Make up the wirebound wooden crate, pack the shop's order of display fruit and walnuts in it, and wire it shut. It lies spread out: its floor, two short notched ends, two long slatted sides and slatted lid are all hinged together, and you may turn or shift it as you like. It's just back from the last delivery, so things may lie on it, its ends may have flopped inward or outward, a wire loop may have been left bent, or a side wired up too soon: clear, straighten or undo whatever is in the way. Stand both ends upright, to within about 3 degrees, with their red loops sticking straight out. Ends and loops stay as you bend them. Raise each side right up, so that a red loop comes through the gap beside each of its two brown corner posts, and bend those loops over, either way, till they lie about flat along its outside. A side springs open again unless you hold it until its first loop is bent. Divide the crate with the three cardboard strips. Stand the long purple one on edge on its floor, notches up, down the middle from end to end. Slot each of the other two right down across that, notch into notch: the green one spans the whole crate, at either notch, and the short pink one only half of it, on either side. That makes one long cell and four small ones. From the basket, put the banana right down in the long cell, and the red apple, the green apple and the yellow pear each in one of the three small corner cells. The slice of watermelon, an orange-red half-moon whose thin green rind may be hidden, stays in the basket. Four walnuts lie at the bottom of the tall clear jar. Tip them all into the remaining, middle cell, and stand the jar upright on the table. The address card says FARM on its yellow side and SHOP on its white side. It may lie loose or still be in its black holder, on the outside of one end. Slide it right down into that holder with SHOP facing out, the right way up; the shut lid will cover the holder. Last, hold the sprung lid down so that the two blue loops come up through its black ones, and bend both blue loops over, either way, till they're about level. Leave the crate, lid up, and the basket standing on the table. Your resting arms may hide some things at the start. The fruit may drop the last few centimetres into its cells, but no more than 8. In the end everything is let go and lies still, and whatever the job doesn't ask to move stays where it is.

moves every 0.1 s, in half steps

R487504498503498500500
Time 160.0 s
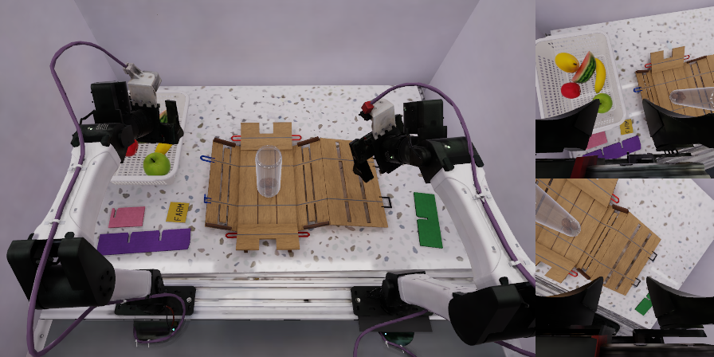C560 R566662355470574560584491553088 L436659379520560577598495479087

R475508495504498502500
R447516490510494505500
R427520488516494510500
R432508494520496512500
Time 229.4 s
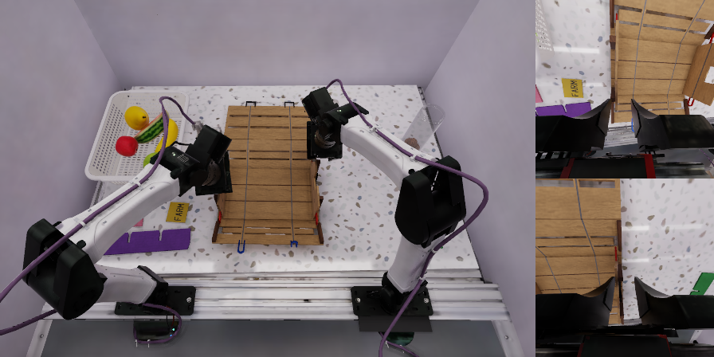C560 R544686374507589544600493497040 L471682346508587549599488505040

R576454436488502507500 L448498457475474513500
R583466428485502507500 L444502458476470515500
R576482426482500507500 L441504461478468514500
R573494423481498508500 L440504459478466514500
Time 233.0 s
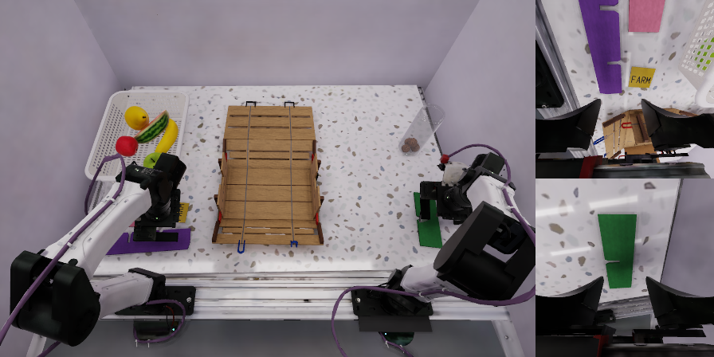C560 R624704332511596527599492488086 L438696327471595507493490599082

R469506503507498518500 L460532458479496518500
R469508503507498518500 L461536454476500518500
R469508503507498518500 L463532453474502519500
R469508503507498518500 L464528454474504519500
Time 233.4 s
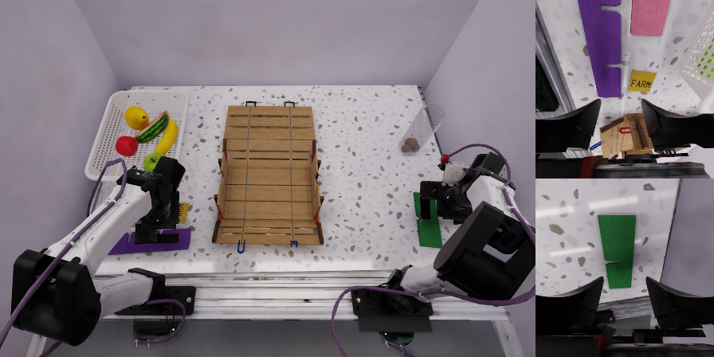C560 R624704332512596527599492488086 L437699327471595507491489599082

R467508501505498519500 L465528456474504519500
R467508501505498519500 L463532453473504518500
R470506502505500519500 L464528452471504519500
R472504500506500516500 L464524452471504519500
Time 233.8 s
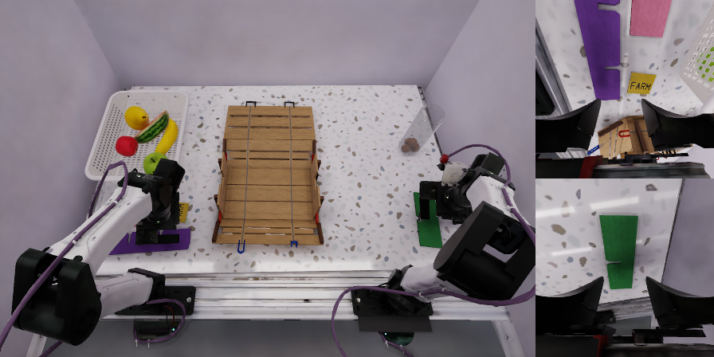C560 R623704332510596527599493488086 L437701328471595509490488599082

R472504500506500516500 L466522450471506519500
R473504499506500516500 L465520449471506519500
R474504501506500516500 L465520446469506519500
R473504502506500516500 L466516447469506519500
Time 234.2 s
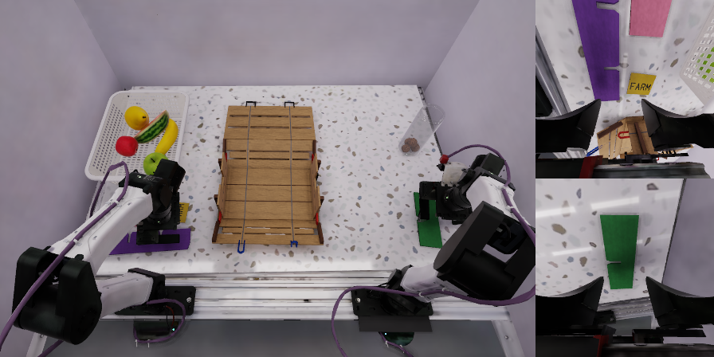C560 R623704332510596527599493488086 L437702328471595509490487599082

R474504501506500516500 L466516447469506519500
R474504501506500516500 L466516447470506517500
R473504502506500516500 L466514447470506517500
R474504501504500515500 L466514447470506517500
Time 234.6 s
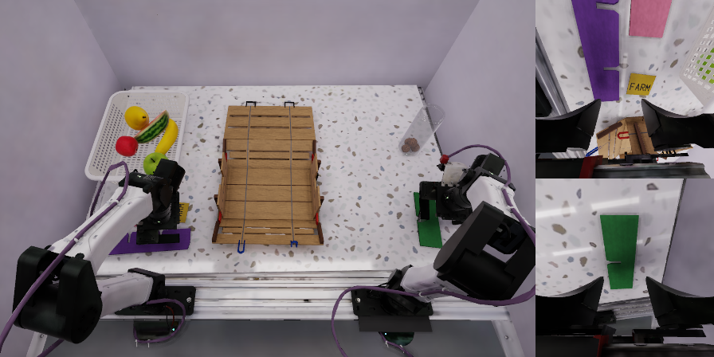C560 R623704332510596528599493488086 L437702328470595509489487599082

R474504501504500515500 L468514446470506517500
R474504501504500515500 L468514446469506519500
R474504501504500515500 L468514446470506517500
R474504501504500515500 L468514446470506517500
R474504501504500515500 L468514446469508519500
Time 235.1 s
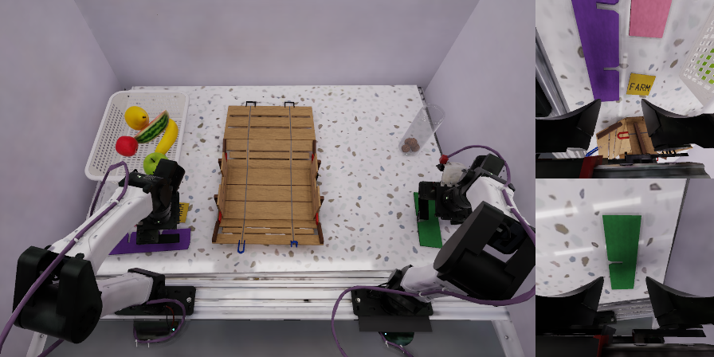C560 R622705332508596528599495488086 L437702328470595509489487599082

R480500501505500512500 L468514446469508519500
R486500499502500509500 L468514446469508519500
R490498498502502506500 L468514446470506517500
R492498496 L468514446470506517500
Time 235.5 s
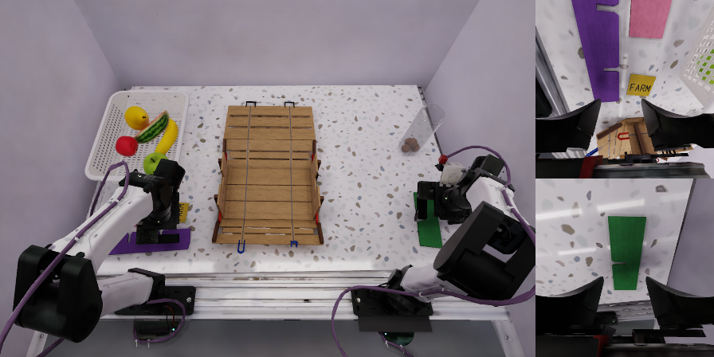C560 R621705332505595530599498489086 L436702328470595508490488599082

R492498496 L471512446472506516500
R495498497 L472510448473506515500
R495498497 L473510449473506515500
R495498497 L475510448473506515500
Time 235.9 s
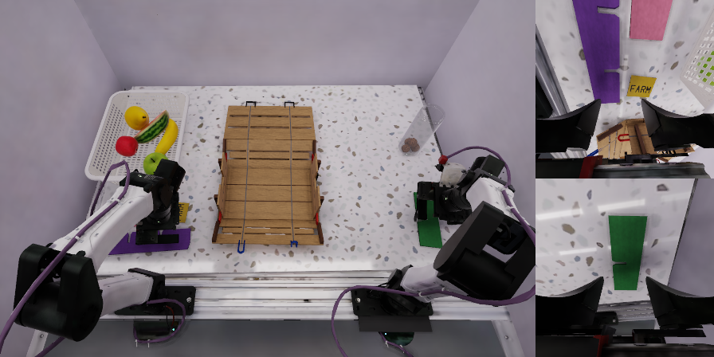C560 R620705332504595530599499489086 L436702328469595508490488599082

R495496497 L475510448473506515500
R496496498 L475510448473506515500
R496496498 L476510450472506513500
R496496498 L476510450473506512500
R496496498 L476510450473506512500
R496496498 L477508451473506512500
R496496498 L476508450473506512500
R499500498 L476510450473506512500
R500504497 L475512448475506513500
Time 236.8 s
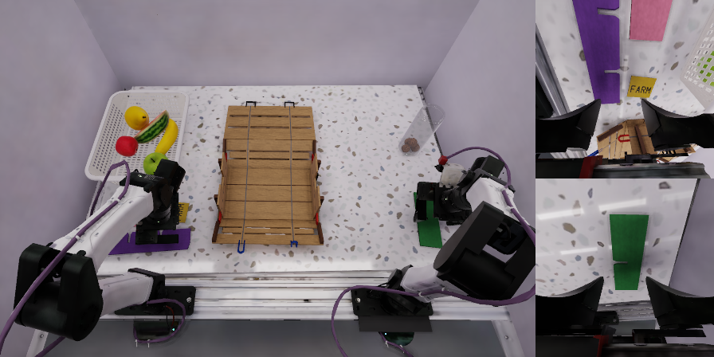C560 R620705332503595530599500489086 L436702328468595508490488599082

R505514496500504500500 L471516446473506515500
R507522496 L466518445473506515500
R511526501 L465518446473506515500
R514528507 L465518449473506515500
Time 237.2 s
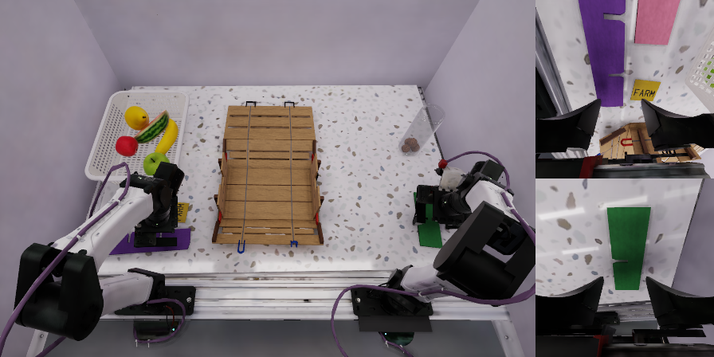C560 R620708330503596529599501487086 L434704326467594505490491599082

R513528510 L467514452475506513500
R511528509 L470512455476506512500
R511526509 L471512454476506512500
R511522509 L474512454478508514500
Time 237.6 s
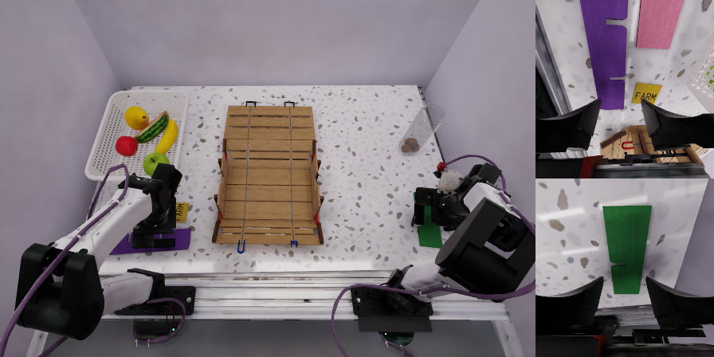C560 R620711330503596529599501486086 L433705325466594504490492599082

R511520509 L475510455478508514500
R509518508 L477508457478506514500
R508516509 L478506458478506511500
R506514508 L480506457478506511500
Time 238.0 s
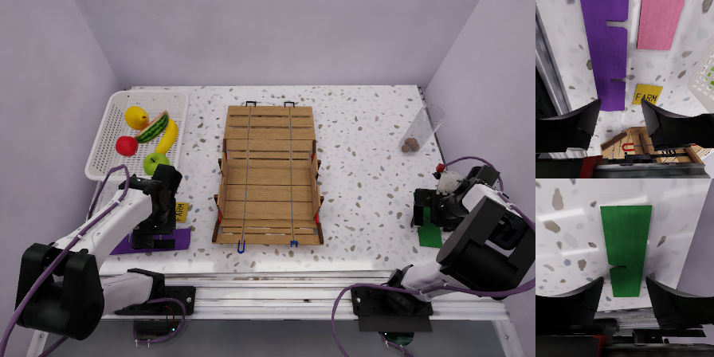C560 R621712330504596529599501486086 L433706325466594504490492599082

R506512508 L480506457478506511500
R506510508 L478506456478506511500
R506510508 L478506456478506511500
R506510508 L478506456478506511500
R506510508 L480506457478506511500
R506510508 L480506457478506511500
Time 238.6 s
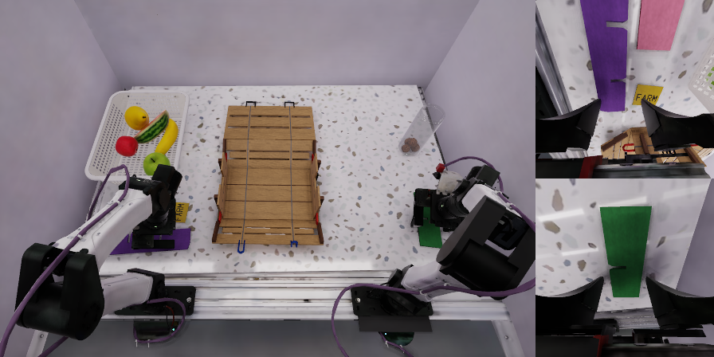C560 R621712330504596529599500486086 L432706325465594504491492599082

R505510506 L481504459479506510500
R505510506 L482504460479504510500
R504510505 L483504462481504508500
R501510502 L482504463481504508500
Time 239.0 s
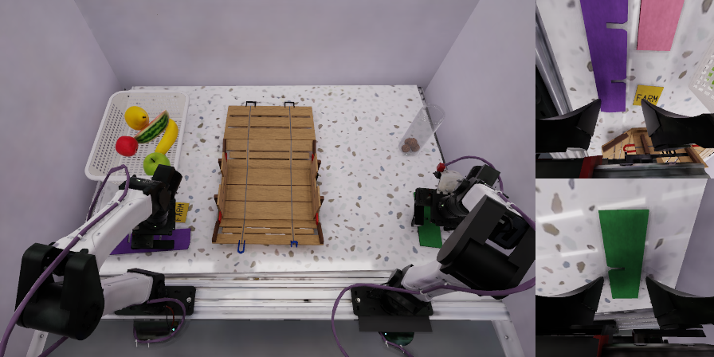C560 R621712331505595530599500486086 L432706325465594504492492599082

R501510502 L483504462481504508500
R501510502 L485504463481504508500
R501510502 L485504463481504508500
R501510502 L485504463481504508500
R501510502 L485504463481504508500
R501510502 L485504463481502508500
R501510502 L485504463481502508500
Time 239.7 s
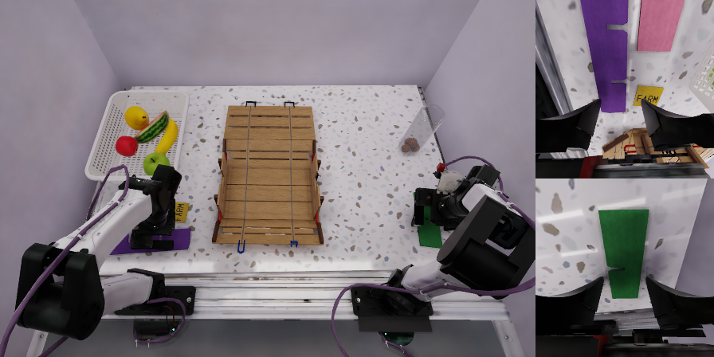C560 R621712331505595530599500486086 L432706324464593504492493599082

R501510502 L486504465482502507500
R501510502 L487504466482502507500
R501510502 L489504468482502507500
R501510502 L489502468484502506500
R501510502 L489502468484502506500
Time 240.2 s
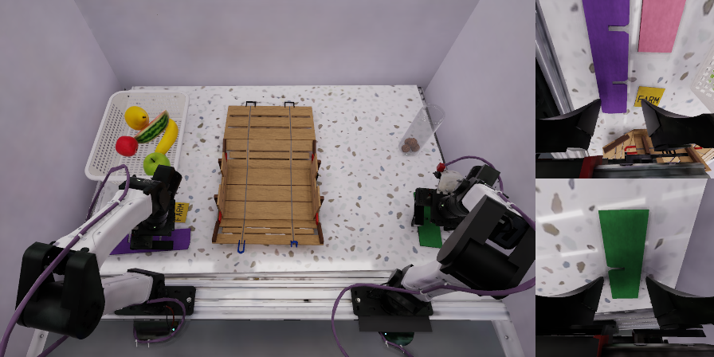C560 R621712331505595530599500486086 L431706324464593503492494599082

R501510502 L489502468484502506500
R501510502 L489502468484502506500
R501510502 L489502468484502506500
R501510502498500501462 L490502469484502506500
R501510502498500501462 L489502468484502506500
R499506498498500501472 L490502472485502504500
